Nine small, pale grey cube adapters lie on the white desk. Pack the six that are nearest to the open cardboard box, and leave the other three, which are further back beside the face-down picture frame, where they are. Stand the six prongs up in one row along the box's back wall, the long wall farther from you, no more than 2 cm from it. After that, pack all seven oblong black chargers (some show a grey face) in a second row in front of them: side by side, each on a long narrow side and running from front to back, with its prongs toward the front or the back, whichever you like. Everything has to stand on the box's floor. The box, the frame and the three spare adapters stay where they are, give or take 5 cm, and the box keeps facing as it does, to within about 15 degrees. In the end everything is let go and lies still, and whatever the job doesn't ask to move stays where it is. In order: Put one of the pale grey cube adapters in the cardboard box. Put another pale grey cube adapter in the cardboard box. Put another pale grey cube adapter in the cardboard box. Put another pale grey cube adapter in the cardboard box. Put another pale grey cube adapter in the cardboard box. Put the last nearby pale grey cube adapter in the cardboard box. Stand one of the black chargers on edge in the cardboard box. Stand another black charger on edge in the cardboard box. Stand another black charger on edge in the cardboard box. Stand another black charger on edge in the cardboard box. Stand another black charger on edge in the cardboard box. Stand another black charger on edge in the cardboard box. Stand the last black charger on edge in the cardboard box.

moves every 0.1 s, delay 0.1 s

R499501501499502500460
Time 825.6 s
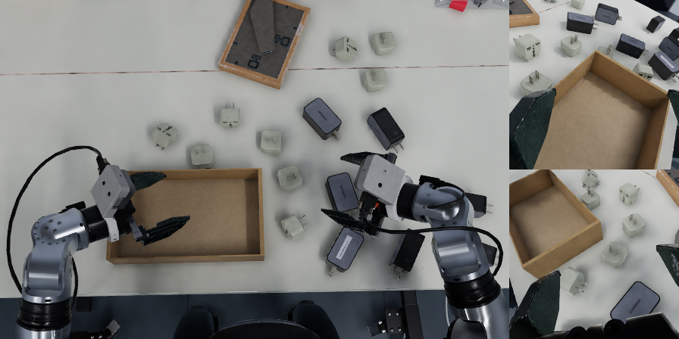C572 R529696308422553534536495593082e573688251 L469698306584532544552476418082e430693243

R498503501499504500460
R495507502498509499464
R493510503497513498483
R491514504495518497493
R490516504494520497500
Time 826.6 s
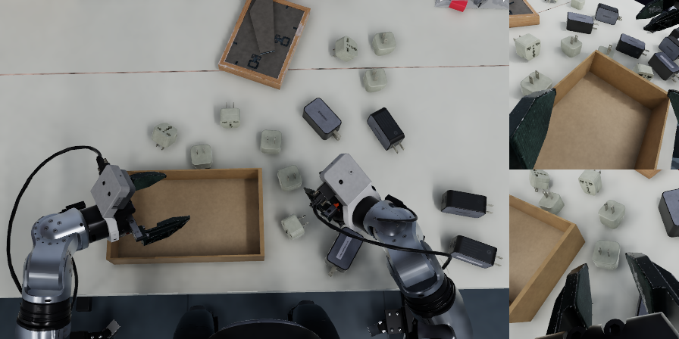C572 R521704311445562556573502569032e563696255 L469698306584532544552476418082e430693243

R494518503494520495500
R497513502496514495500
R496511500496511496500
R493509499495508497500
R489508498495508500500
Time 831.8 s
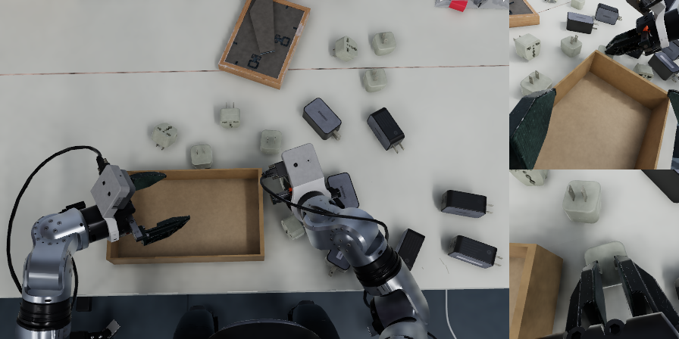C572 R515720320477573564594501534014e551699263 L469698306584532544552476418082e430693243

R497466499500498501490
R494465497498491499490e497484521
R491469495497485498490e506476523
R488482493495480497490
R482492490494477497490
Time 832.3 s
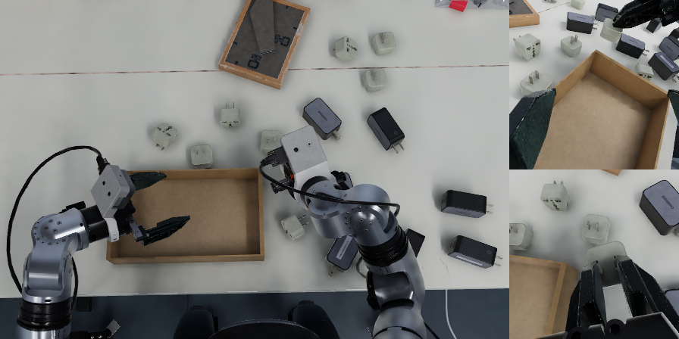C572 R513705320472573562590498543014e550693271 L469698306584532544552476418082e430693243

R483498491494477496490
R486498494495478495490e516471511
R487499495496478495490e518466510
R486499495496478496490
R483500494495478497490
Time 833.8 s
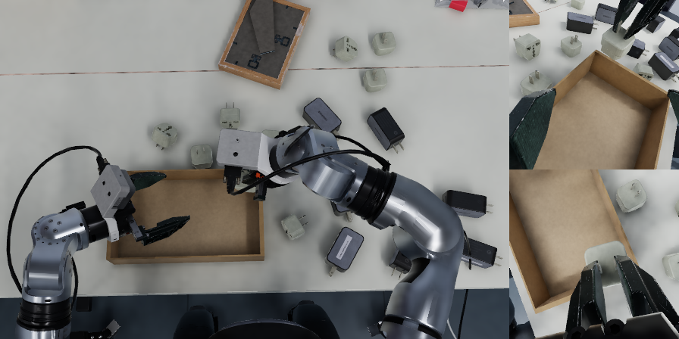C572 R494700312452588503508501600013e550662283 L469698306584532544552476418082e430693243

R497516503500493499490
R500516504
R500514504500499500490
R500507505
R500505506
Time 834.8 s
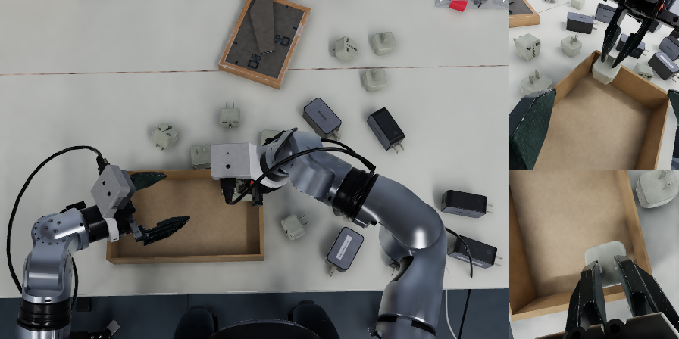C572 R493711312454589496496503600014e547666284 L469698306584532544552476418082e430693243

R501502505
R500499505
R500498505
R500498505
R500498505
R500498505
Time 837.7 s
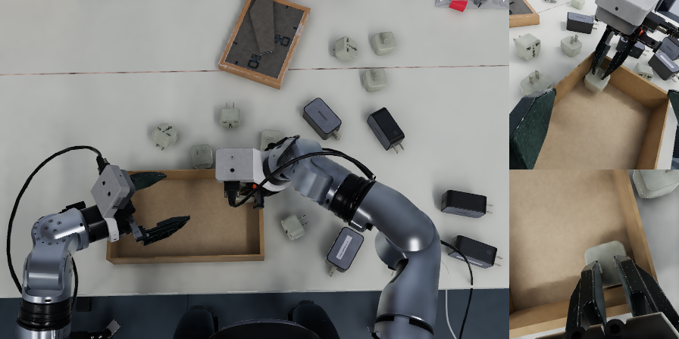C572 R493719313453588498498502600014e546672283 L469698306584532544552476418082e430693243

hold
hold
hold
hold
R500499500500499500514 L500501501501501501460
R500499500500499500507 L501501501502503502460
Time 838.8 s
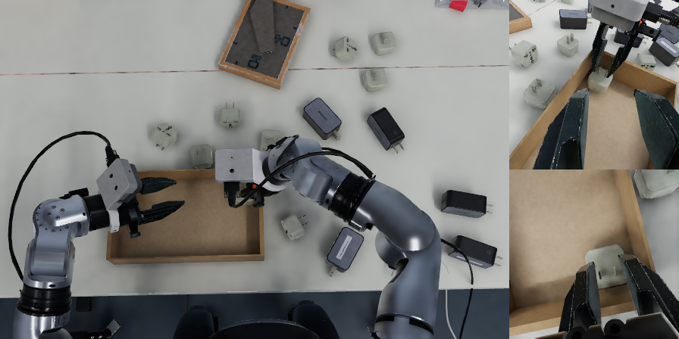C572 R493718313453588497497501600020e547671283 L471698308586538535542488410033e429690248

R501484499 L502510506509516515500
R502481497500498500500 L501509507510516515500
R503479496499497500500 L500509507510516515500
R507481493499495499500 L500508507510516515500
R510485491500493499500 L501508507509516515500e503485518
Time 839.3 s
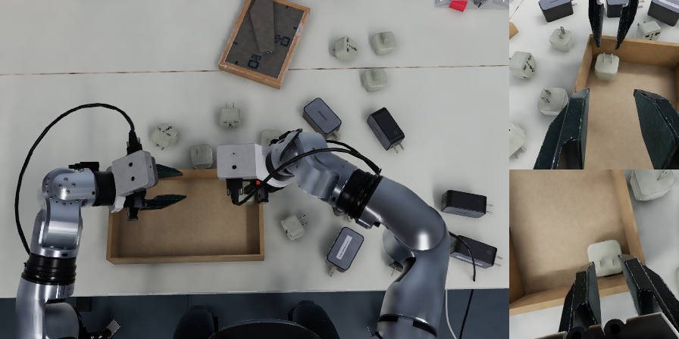C572 R495712313455589497495500600020e549667283 L472700311583551521520508402032e430686256

R513489489500491498500 L502508507509516514500e503484517
R514491488500489497500 L502509506509516514500
R517494488501488496500 L502509506509517513500
R518497489502488496500 L501508507510516515500
R519499488502488496500 L501507508510516515500
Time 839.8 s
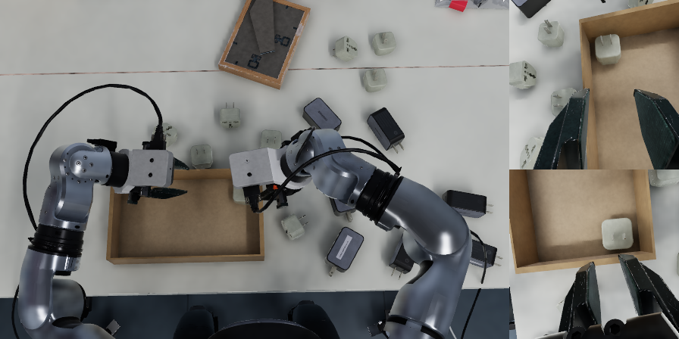C572 R502708309459591492482501598020e554663282 L474703313574566509492523403032e433681264

R518499488501488496500 L501506508510516515500e508484515
R519499488501488496500 L501506509510516514500e508483515
R519499488501488496500 L500507508510516514500
R519501488501488496500 L502507507509516513500
R518503488501488496500 L502506508510517514500
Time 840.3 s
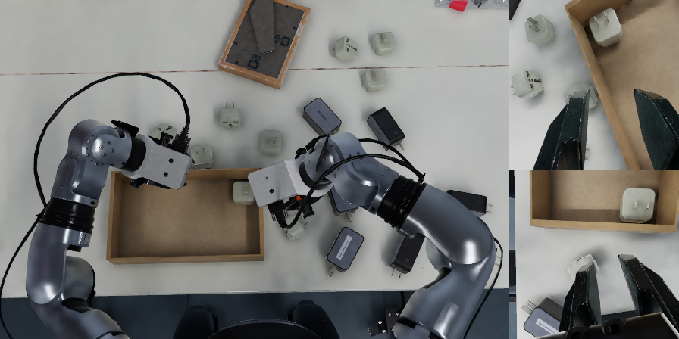C572 R510707304466593487465500594020e560661279 L475705316560580504463532413032e437675271

R517506489500489497500 L501505509511516514500
R517509489500490497500 L501504509511516514500e512484512
R512512491500492497500 L500504509511516515500e511483511
R509513494500494498500 L501504509510516514500
R505514496500497499500 L501506509509516513500
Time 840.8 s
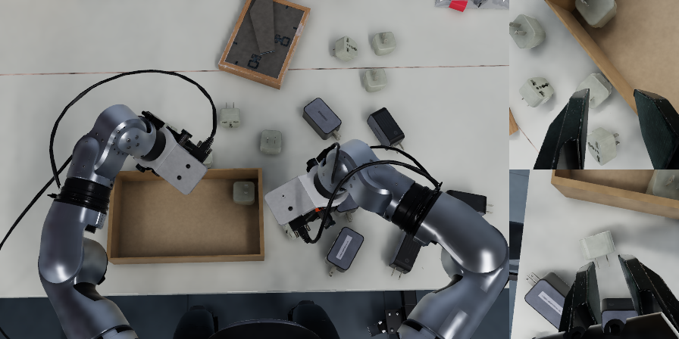C572 R516710300472595484452501588020e563661276 L476708320543590504436533430032e442671276

R503515498 L501505510510516514500
R502510501 L500503511511516514500
R501505501 L501503511511516514500
R501502501 L501502511511516514500e513487507
L501502511511516515500e511486506
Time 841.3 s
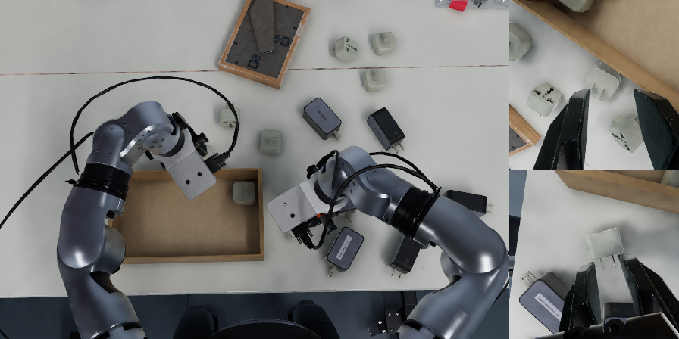C572 R517714299473595483450501587020e564663276 L477710323526596508416526453032e448668280

L500503510511516515500
L500505509510516514500
L499502507508511510500
L501500508508510510500
L501499509509511510500
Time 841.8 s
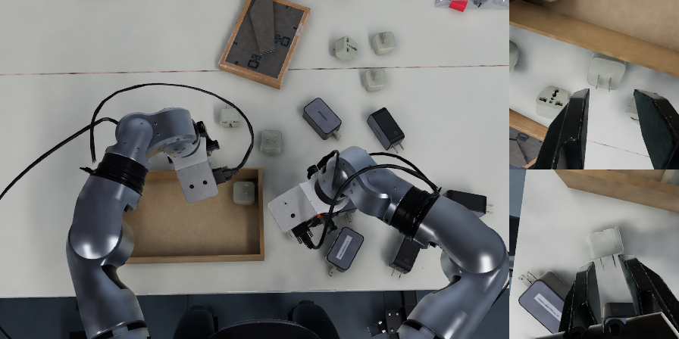C572 R517714299473595483450501587020e564663276 L477713325510598516404514475032e452665282

L501498509507509509500
L501498507506509508500
L502498507506508507500
L499497507505505506500
L501496505504503503500
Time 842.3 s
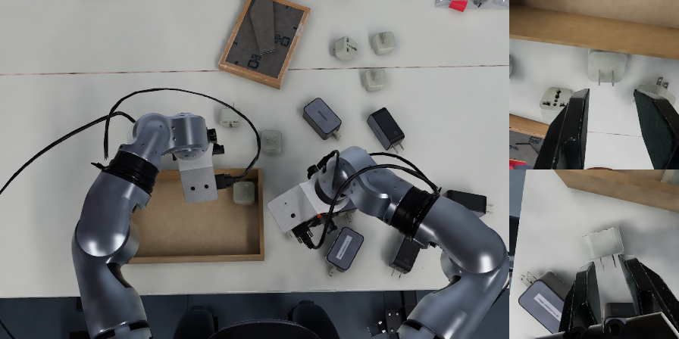C572 R517714299473595483451501587020e564663276 L477714327502597523401504488032e454665282

L501495504
L500495504
L500496503
L500495503
L500496503
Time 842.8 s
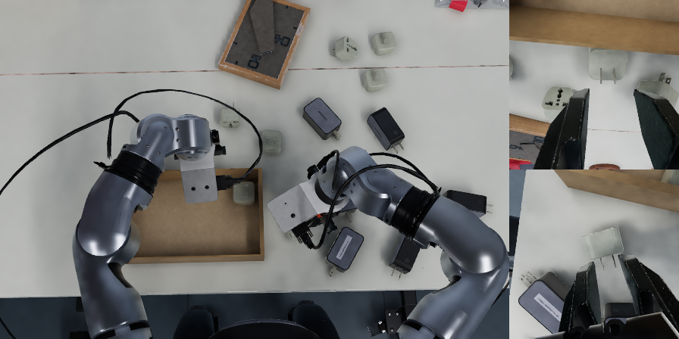C572 R517714299473595483451501587020e564663276 L478714327501597524400503491032e454665282

L499497502
hold
hold
hold
R500501500500500500534 L500503501
R500501500500500500534 L500506502
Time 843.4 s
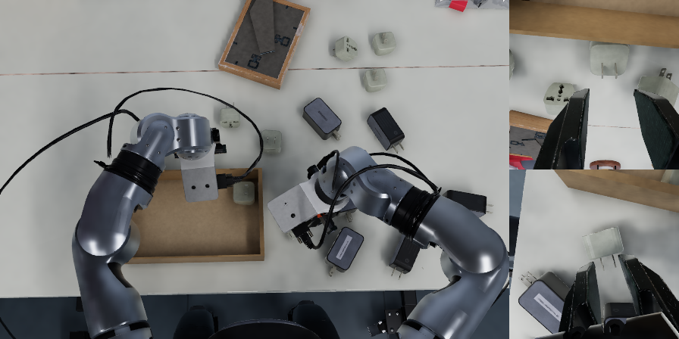C572 R517714299473595483451501587026e564663276 L478713328501597526400503491032e454664282

R500502500500500500521 L500509502
R500502500 L500511502499500499500
R499505499 L500514502
R498508499 L499517502498500500500
R496513499 L499515501
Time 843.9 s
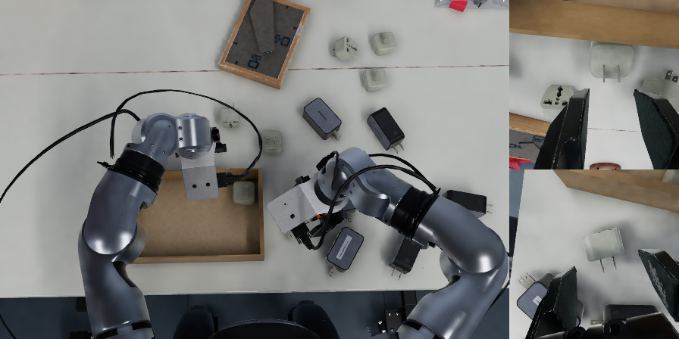C572 R517716299473595483450501587053e563664276 L478717329502597526401504491032e456665283

R496514499 L498512501
R497514499 L498509500
R498511499 L499508499
R499508500 L500507499
R499507499500501499500 L500507499
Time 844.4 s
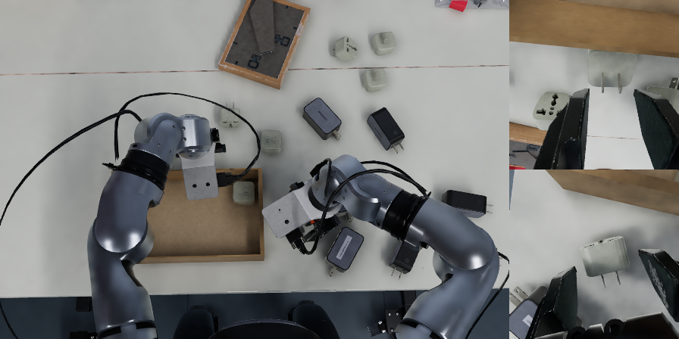C572 R515721298473595483450501587053e562667277 L477720330501597525401504490032e459666283

R499508499 L500507499
R499509499 L499507499
R499509499 L500508499
R499505500 L499507499
R500502500 L499505498
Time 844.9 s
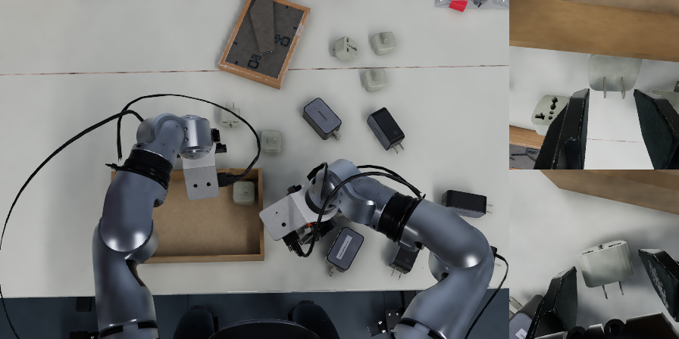C572 R515724298473595483451502587053e561668277 L478722331501597526401504490032e460667284

L499504498
L500503497
L499503498
L500503498
L500502499
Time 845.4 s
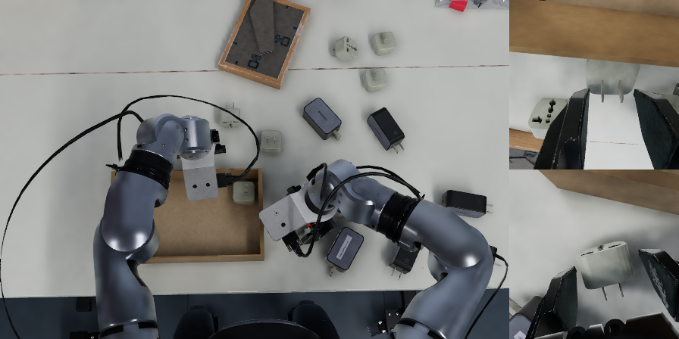C572 R515724298474595483451502587053e561669277 L477722331501597525401504490032e460667284

L500501499
L500501499
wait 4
L500500500500499500475
L500500500500499500475
L500500500500499500486
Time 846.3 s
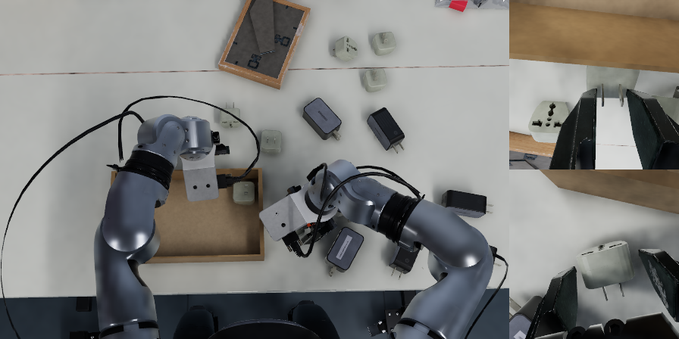C572 R515725298474595483451502587053e561669277 L477723330501597525401503490018e460667284

L501500500500500499494
L501500500500500499494
L501500500500500499494
L500494500
L500488500
L501475500
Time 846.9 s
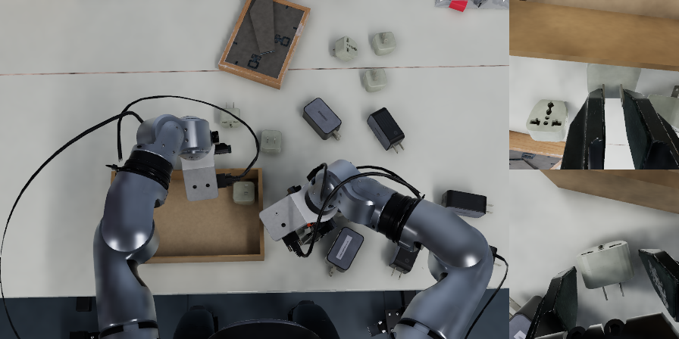C572 R515725298474595483451502587053e561669277 L477723331501597525401503489014e460667284

L503465501
L500460498500497499490
L497462496500492499490
L492471493500486499490
L492479492500482498490
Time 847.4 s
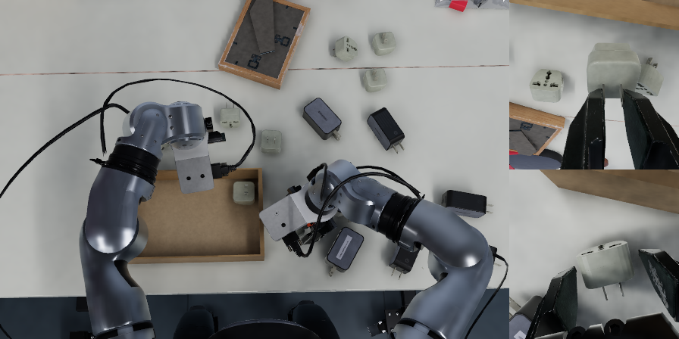C572 R515725298474595483451502587053e561669277 L474709330497597524402502482014e456662283

L490487490500479498490
L490492490500478498490
L490493490501478499490
L489493491501478499490e485492493
L488493491501478499490e486489493
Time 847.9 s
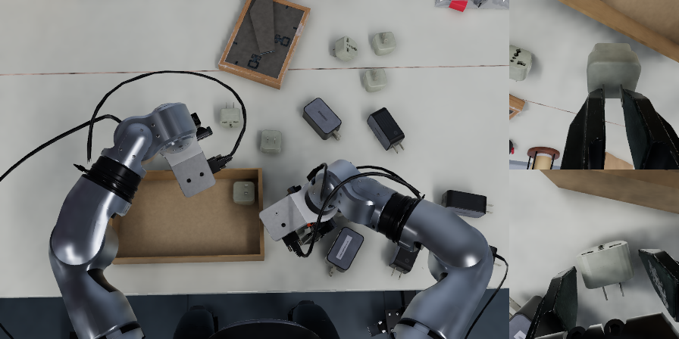C572 R515725298474595483451502587053e561669277 L468705326490597523412502452014e447662280

L486496490500477499490
L487498490500477499490
L486496491501477499490
L486496491501477499490e492489494
L485495491501477499490e493487494
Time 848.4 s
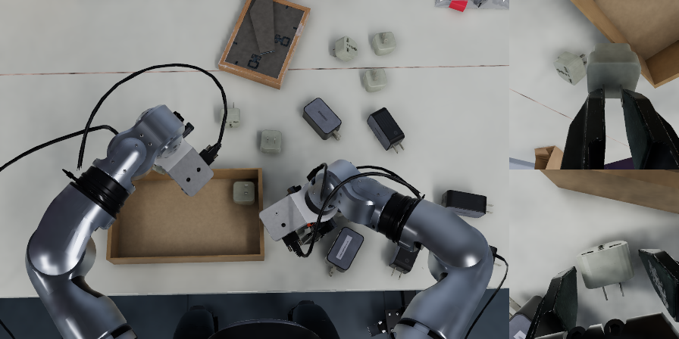C572 R515725298474595483451502587053e561669277 L461703322483597519433503426014e442659277

L484497490500477500490
L485499490500477500490
L485496491501477500490
L484494492501477500490
L484494492501477500490e497487495
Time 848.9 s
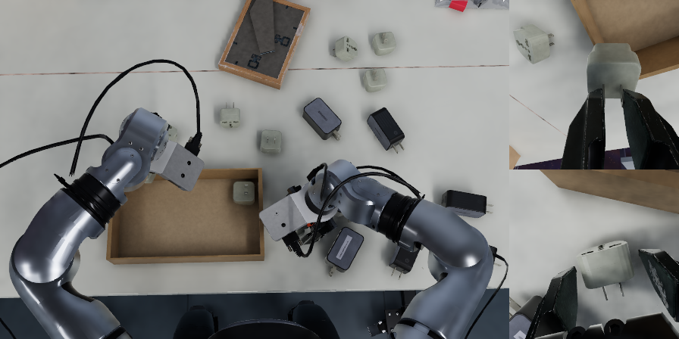C572 R515725298474595483451502587053e561669277 L454702318478597512462502408014e439656274

L485494492502477500490e498486495
L483503491501477500490
L483512490500477500490
L489517495501484500490
L494519498502491500490
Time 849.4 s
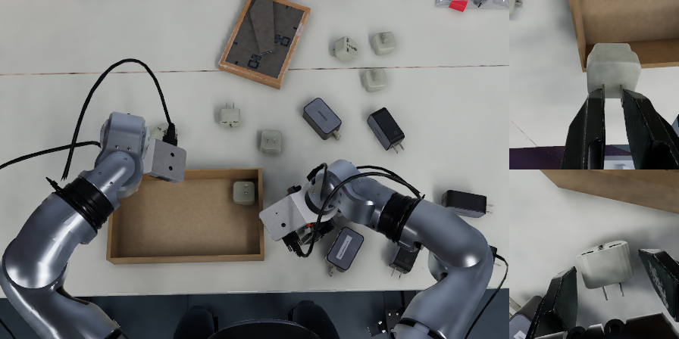C572 R515725298474595483451502587053e561669277 L447703314475597503494502400014e438653272

L497518501502496500490e502500502
L499514502e504497502
L499510501
L499509501
L501507503
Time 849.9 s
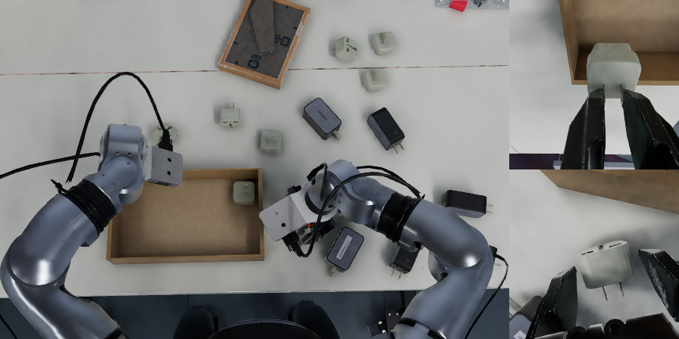C572 R515725298474595483451502587053e561669277 L446710313475597502500503400014e438654273

L501508503
L500508503
L499507503
L500506503e504498502
L500503504e504497502
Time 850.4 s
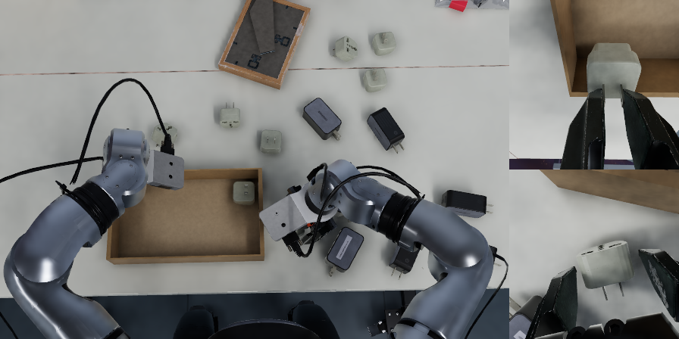C572 R515725298474595483451502587053e561669277 L446713313475597503500502400014e439656273

L499501502
L499500503
L500499503
L500499503
L500499504
L500499503
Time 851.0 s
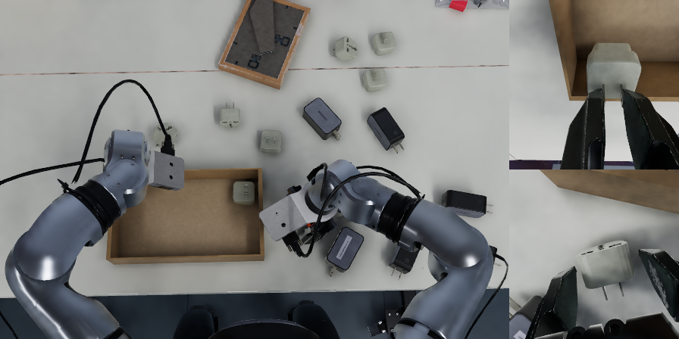C572 R515725298474595483451502587053e561669277 L446714313475597503500503400014e439655274

L500499502
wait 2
L501502501
L501505501
L501510501
L500512501
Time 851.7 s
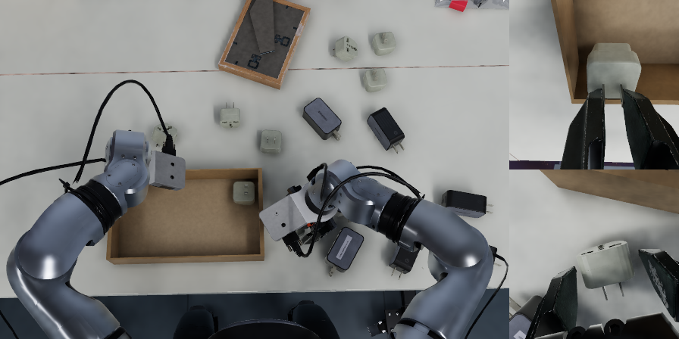C572 R515725298474595483451502587053e561669277 L446715313475597503499503400014e439656274

L500511501
L500509501
L499508501
L499509500
L498509500
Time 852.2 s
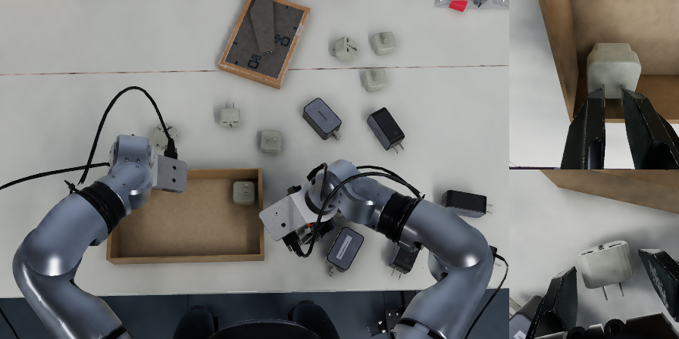C572 R515725298474595483451502587053e561669277 L446720314475597503499503400014e440658275

L499507500
L499504501
hold
hold
hold
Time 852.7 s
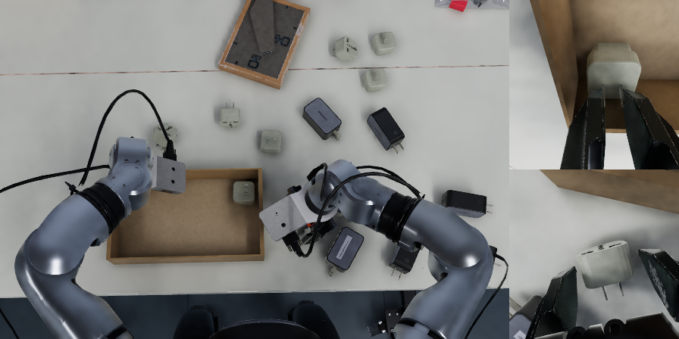C572 R515725298474595483451502587053e561669277 L446722314475597504500504400014e440659275

hold
R500500500500500500473 L501501499499500500514
R499500500500500500473 L501500499499500500507
R500500500500500500484
R500500500500500500491
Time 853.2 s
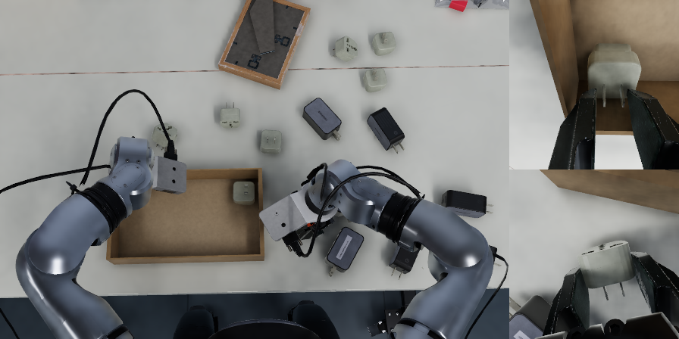C572 R515725298474595483451502587036e561669277 L446722314475597504499503400021e440660275

R499500500500499500491
R500500500500500500491
hold
R500494499
R500487499 L500498500
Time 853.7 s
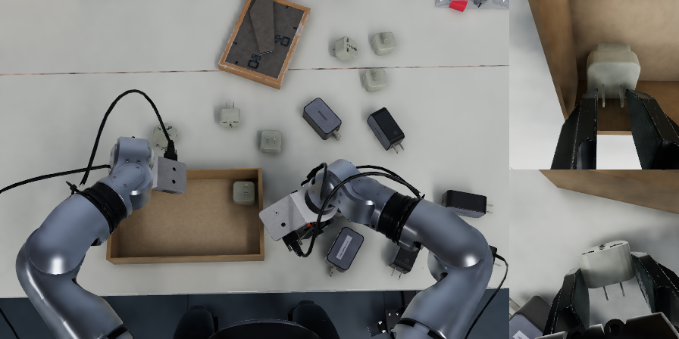C572 R515724298474595484451501587036e561668277 L446722314475597503499503400020e440659275

R499475499 L500495500
R497465499499499501490 L500492501
R493464500504494499490 L501488500500500499500
R490466501507490497490 L502486500500499498500
R487477503511487495490 L506482500498498495500
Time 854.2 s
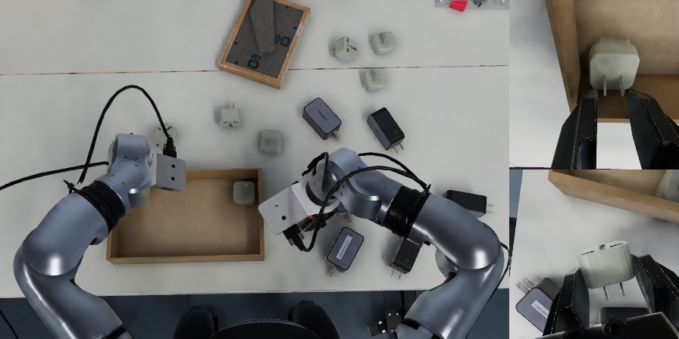C572 R514713299476596487448499585036e562662277 L446719314475597503500503400020e440658275

R487485505513485494490 L511479500497497492500
R487492506515484493490 L515479501497495489500
R488494507515484493490 L517482501496494487500
R488495507515484493490 L519484501496494486500
R488494508516484493490 L520484502496494485500
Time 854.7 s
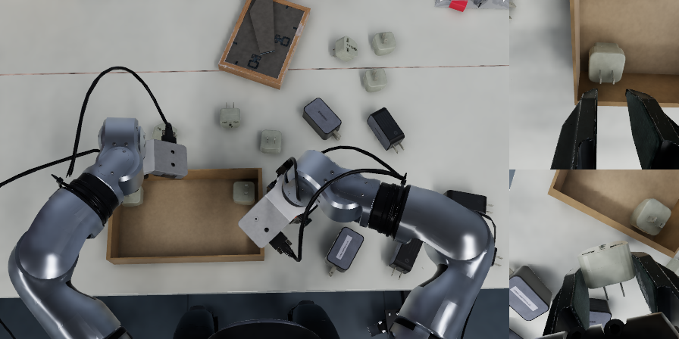C572 R508706301485599502429488570036e557657280 L450711314488599498507499400020e440655274

R488494508516484492490 L521485502496494485500
R488494509516484492490 L521485502496494485500
R488494509516484493490 L521484502496494485500e507492502
R488494508515484493490 L520484502496494485500e507491502
R487494508516484493490 L519486500495494485500
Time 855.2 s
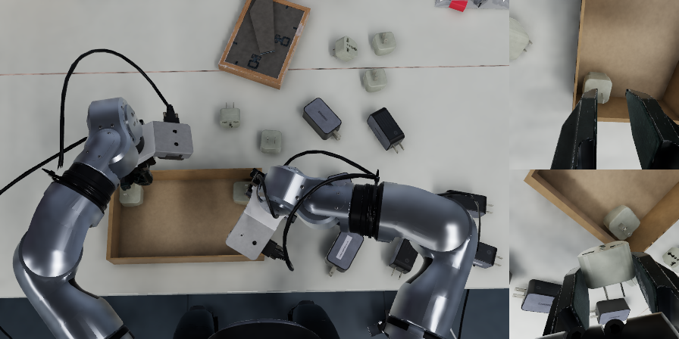C572 R502703304492597523413482547036e551654282 L459704316510599493515491402020e442653275

R486493509516484493490 L518489499494493486500
R487493510516484493490 L519486501495494486500
R487493509516484493490e489499503 L521485502496494485500
R487493509516484493490e489500503 L520484502496493485500
R486492510516484493490 L520485501496493485500
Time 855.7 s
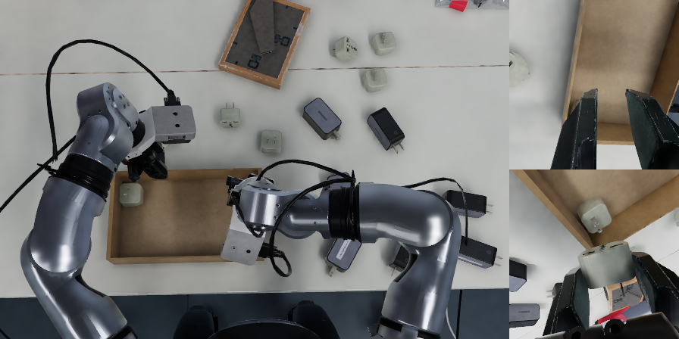C572 R496701306493590543403484520036e545651284 L466699316531594488521481404020e445652277

R486491510516484494490 L520485501495493485500
R487492510517485493490 L520485501495493485500
R487492510517485494490 L521486501495494485500
R485493509517484494490 L521486501495494485500e506496502
R486498509516484493490 L521490500495494486500e505496501
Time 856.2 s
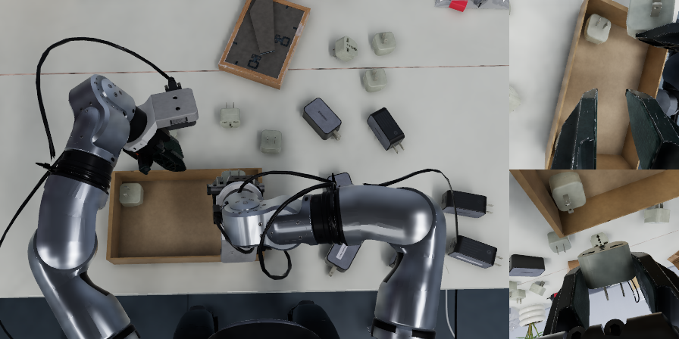C572 R490697309489579561401491493036e540650284 L474692317552585487525471408020e446652278

R486502508515484493490 L518494499496495488500
R491503507511489495490 L512498499497496492500
R496504507507495498490 L509500499498498496500
R498506505503498500490 L507502499
R499508503 L507503499499499498500
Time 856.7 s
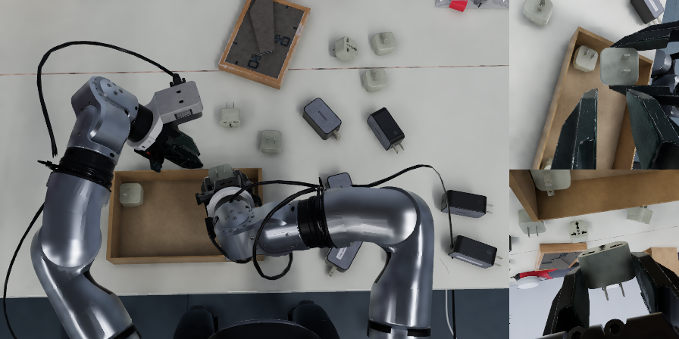C572 R486698311482569570403501475036e537650284 L480690317563577488527464411020e447652278

R500509502 L507503498
R499509502 L507503499
R499509502502500500490 L507502498499500498500
R499507503 L505502499
R500504503 L504501499
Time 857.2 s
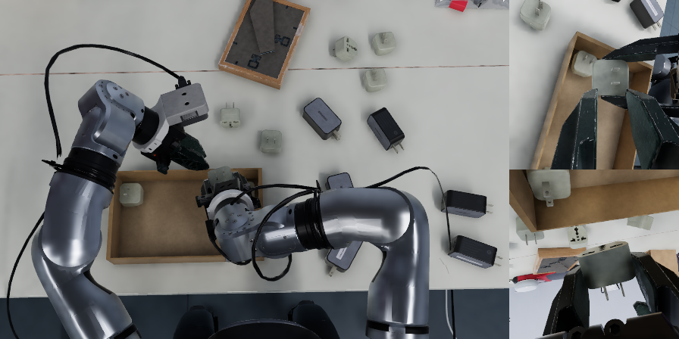C572 R486702311482569570403501474036e536652285 L482692317564576488527463411020e447652278

R501502502 L503500499
L502500500
hold
hold
hold
